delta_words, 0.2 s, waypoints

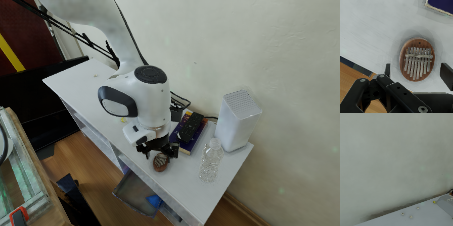R -58 538 319, -3 100 -1, 98 3 -20, 74. Camera 577, -2 70 71, 100 3 0

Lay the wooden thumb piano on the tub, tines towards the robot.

R right 6 down 17 away 2 ccw 1 tipright 2 close 1
